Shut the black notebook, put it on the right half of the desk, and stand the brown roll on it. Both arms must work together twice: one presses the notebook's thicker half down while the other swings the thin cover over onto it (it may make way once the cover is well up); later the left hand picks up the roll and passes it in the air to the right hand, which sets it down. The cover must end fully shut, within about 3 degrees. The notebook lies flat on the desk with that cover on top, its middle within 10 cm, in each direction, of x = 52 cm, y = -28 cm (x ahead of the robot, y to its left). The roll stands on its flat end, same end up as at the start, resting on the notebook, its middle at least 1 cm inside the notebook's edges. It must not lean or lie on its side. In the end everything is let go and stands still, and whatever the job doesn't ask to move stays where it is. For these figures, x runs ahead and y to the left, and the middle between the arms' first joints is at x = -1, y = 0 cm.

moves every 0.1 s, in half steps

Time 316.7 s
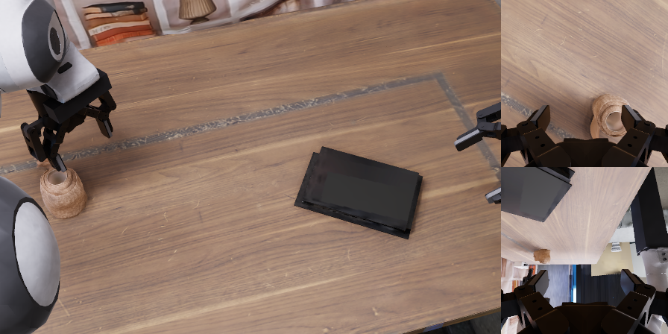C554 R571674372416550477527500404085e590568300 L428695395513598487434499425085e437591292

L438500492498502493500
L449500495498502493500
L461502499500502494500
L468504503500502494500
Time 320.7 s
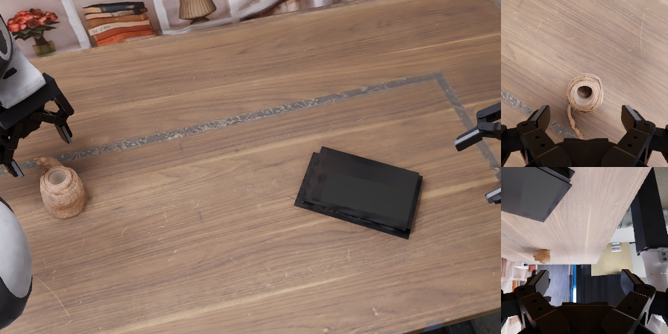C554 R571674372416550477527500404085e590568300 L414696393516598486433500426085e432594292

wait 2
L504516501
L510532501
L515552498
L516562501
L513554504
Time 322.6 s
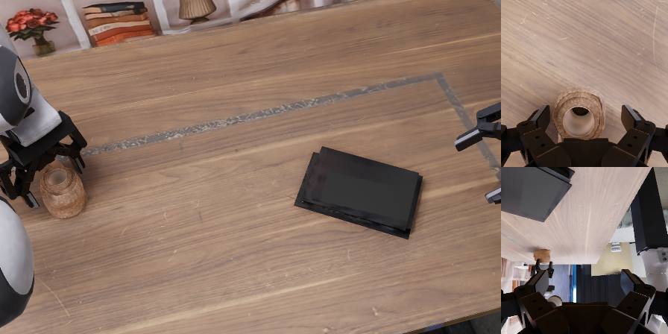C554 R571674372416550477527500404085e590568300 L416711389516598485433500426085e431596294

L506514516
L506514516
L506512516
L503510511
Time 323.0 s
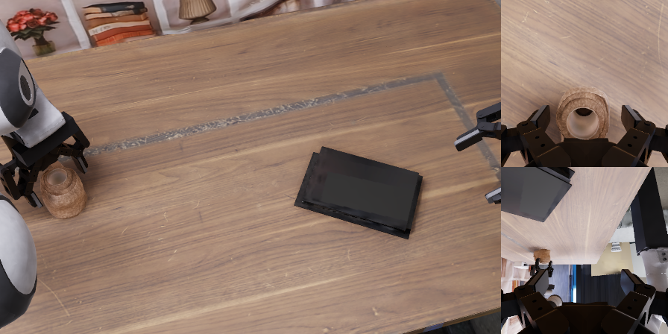C554 R571674372416550477527500404085e590568300 L417712390516598486433500426085e431597294

L499506510
L495500509
L494498507
L495496503
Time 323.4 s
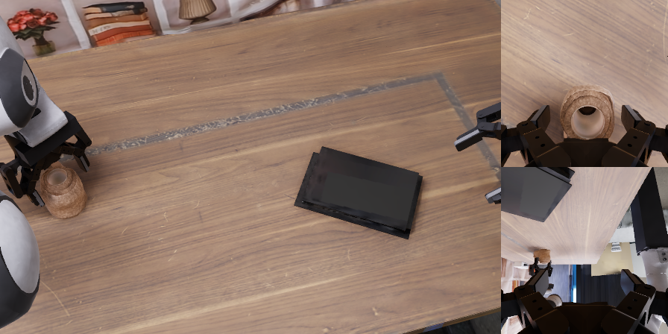C554 R571674372416550477527500404085e590568300 L417713392516598487433501426085e432598295

hold
L499500498
L499500496
L499500496
L499500496
L499498496
L499498498
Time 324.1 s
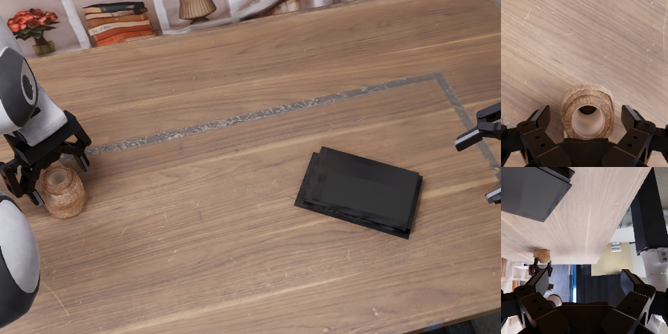C554 R571674372416550477527500404085e590568300 L417713392516598487433501426085e431598295

hold
hold
hold
L498500499499500502460
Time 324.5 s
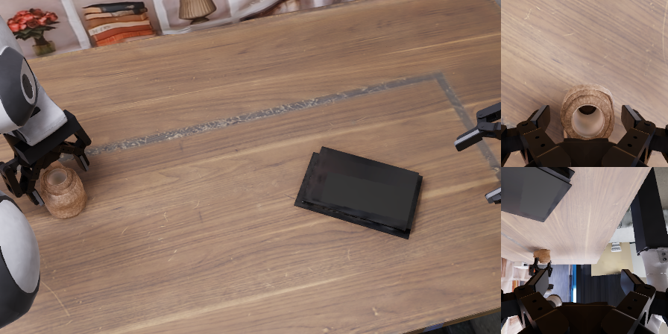C554 R571674372416550477527500404085e590568300 L417713392516598486433501426084e431598295

L499500498499500502460
L499500498499500502460
L498500499499502502460
L499502498499502502460
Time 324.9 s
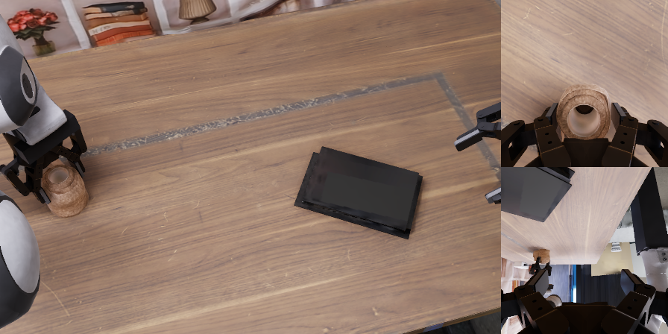C554 R571674372416550477527500404085e590568300 L417712391516598486433500426060e431598295

L501502498500500500460
L501502498500500500460
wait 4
L501478498
L501454498
L515428492500498500490
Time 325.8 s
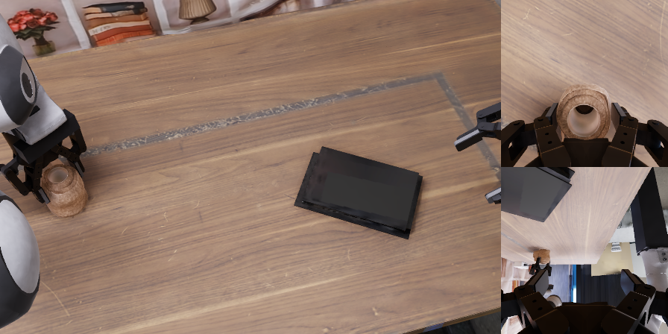C554 R571674372416550477527500404085e590568300 L417711391515598486433500426060e432597294

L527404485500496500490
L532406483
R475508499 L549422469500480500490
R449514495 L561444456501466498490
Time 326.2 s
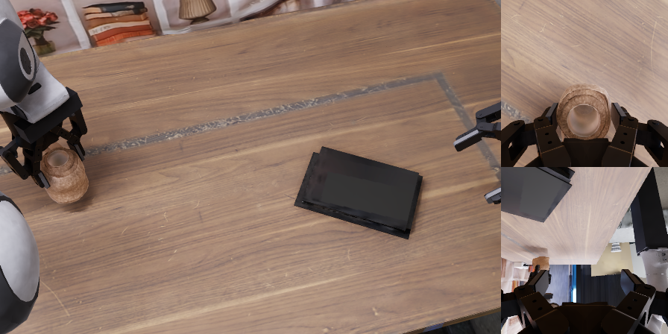C554 R570675372417550476527500404085e589568300 L421700391514598486437498422057e434591291

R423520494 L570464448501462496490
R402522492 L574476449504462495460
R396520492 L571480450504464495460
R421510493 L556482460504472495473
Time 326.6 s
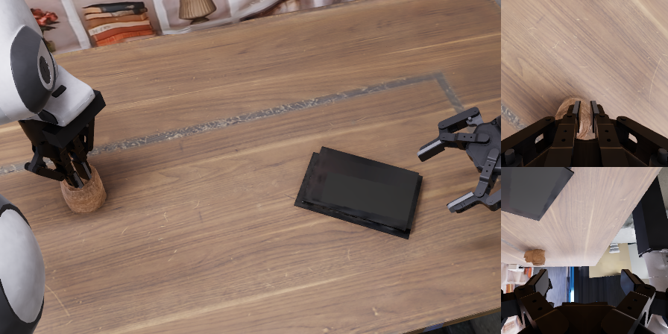C554 R557680371418550474529499404085e587568301 L430697385515598488451497413008e438584286

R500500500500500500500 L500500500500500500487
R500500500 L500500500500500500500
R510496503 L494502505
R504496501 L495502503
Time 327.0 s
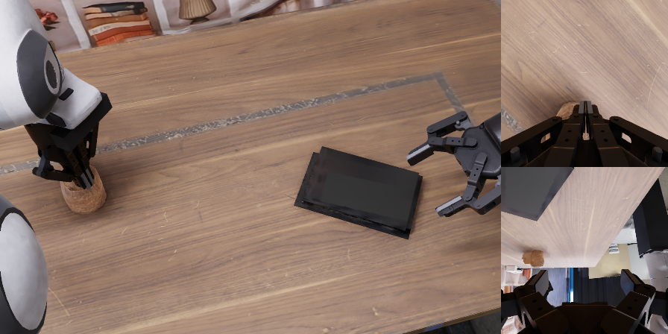C554 R556681371418551474530499404085e586568301 L431697384515598488453496412002e439583285

R502496501 L497500503
R500496500 L497498503
R500496500 L497498503
R502496501 L487496517501506498522
R500496500 L479494529503510497522
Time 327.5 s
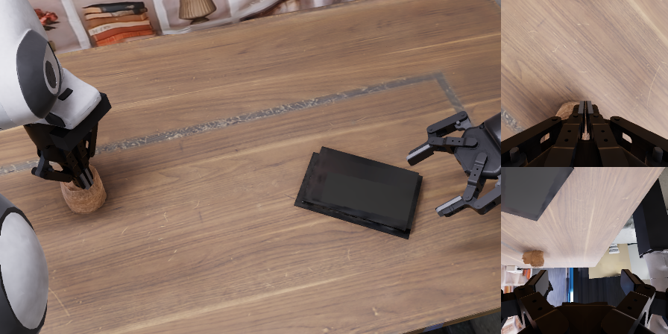C554 R556681371418551474530499404085e586568301 L430697384515598488452496412009e439583286

R500496500 L471494541504516495540
R500496500 L467494547502518494540
L468498545502518494540
L472500540502516494529
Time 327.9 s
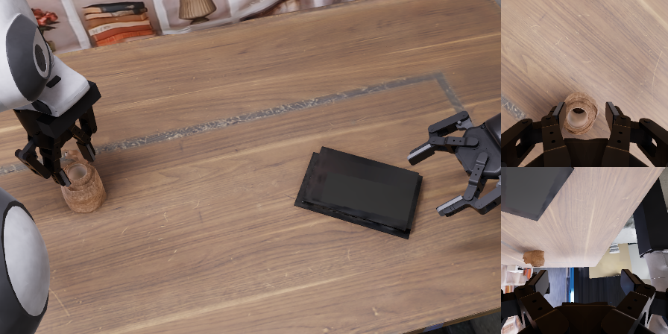C554 R556681371418551474529499404085e586568301 L427696390516598488446498416054e437587288

L473500534501514496517
L479500523501510496506
L482498520501510496519
L482496518501510496519
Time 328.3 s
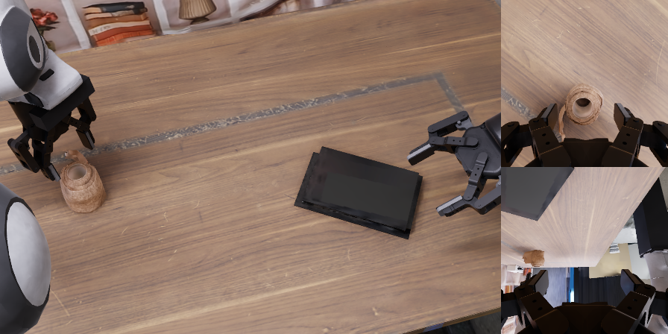C554 R556681371418551474529499404085e586568301 L425696393516598487443499418074e436590291

L482496520501510496517
L480494519501510496506
L482496518501508496500
L486498512501508496500
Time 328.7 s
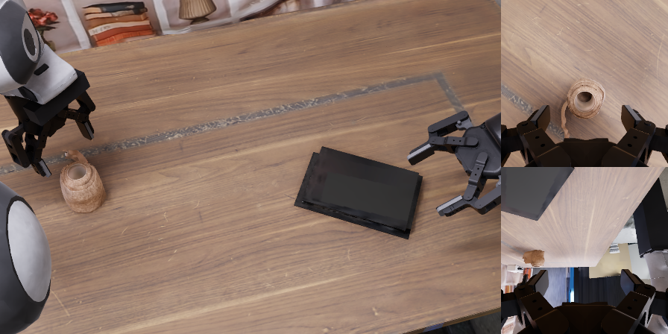C554 R556681371418551474529499404085e586568301 L423696395516598487441499419085e435592292

L489498509501506498500
L492498506
L493498504
L494498505
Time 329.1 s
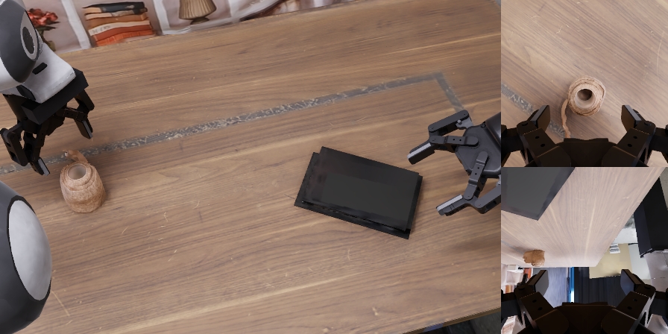C554 R556680371418551474529499404085e586568301 L422696395516598487440499420085e435593293

L495498503
L497498503
hold
hold
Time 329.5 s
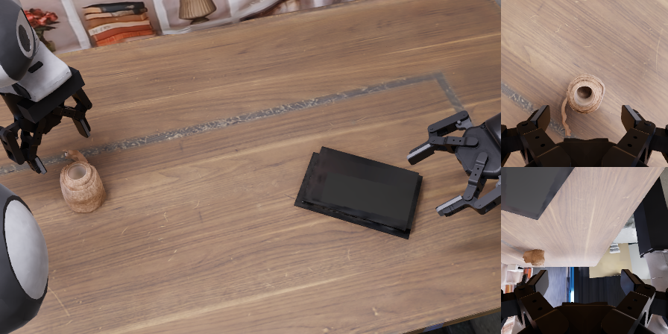C554 R556681371418550474529499404085e586568301 L421696396517598487439500421085e434594293

hold
hold
hold
hold
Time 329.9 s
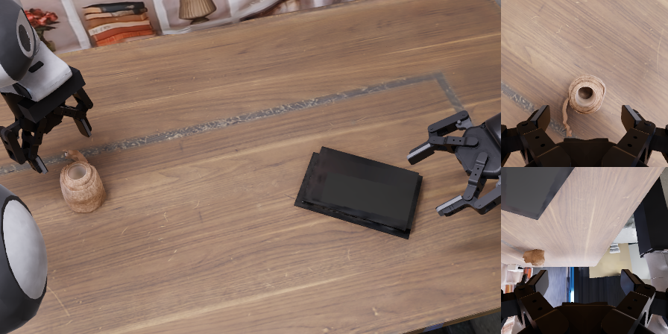C554 R556681371418550474529499404085e586568301 L422696396517598487439500421085e434594293

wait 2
L502514501500510500500
L504526501500522500500
L508544502500530500500
L509556505501534498500
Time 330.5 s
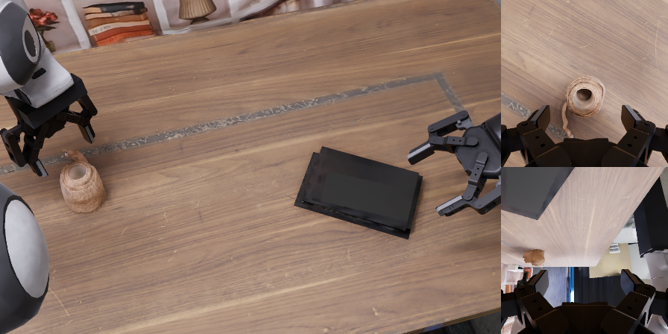C554 R556680371418550474529499404085e586568301 L422699395515598485431499428085e434595294

L508546507501524498500
L507544506502514499500
L505538506504506501500
L503532505
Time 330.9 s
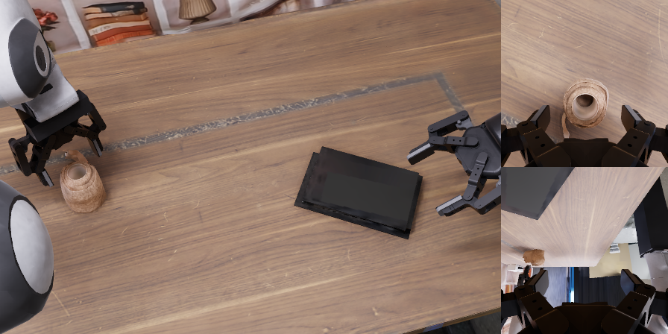C554 R556680371418550474529499404085e586568301 L423706395515597483425500433085e434599296

L503530503
L504526501
L504524499
L505522497
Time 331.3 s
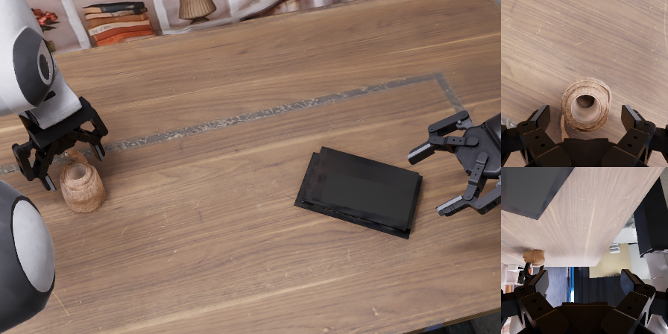C554 R556681371418550474529499404085e586568301 L423709395515597483425500434085e433600297

L506522495
L506524495
L506518495
L505512497
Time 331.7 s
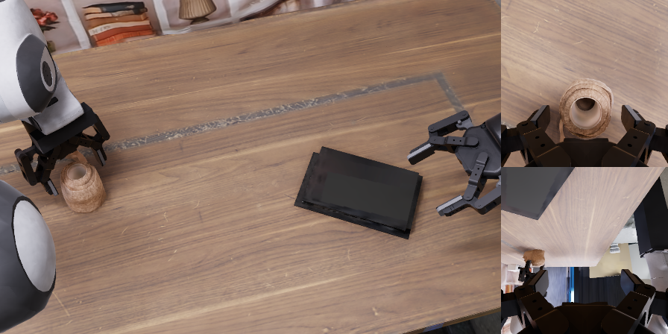C554 R556681371418550474529499404085e586568301 L424712395515597483425500434085e433601297

L505508497
L504504499
L504504499
L502504499
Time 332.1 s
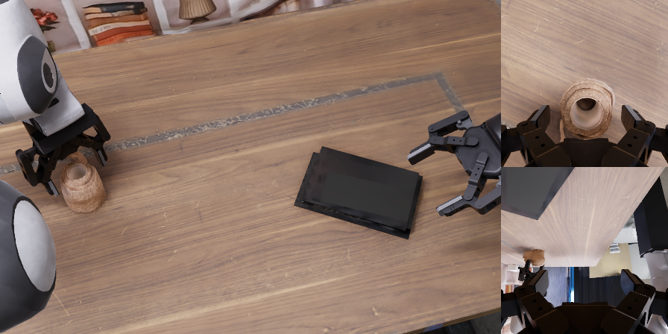C554 R556680371417550474529499404085e586568301 L424712395515597484425500434085e433601297

L503504497
L504500495
L502496494
L499492496
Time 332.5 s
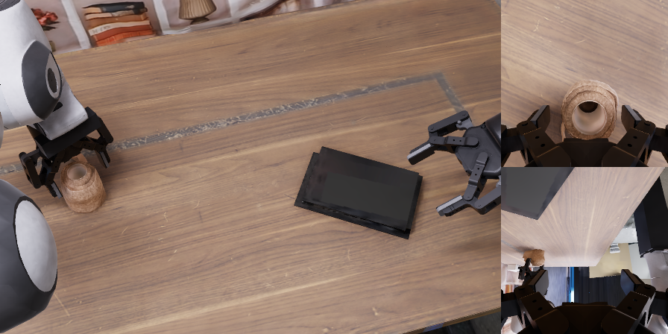C554 R556680371417550474529499404085e586568301 L425714395515598484425501434085e433601297

L497492495
L495492496
L495496496
hold
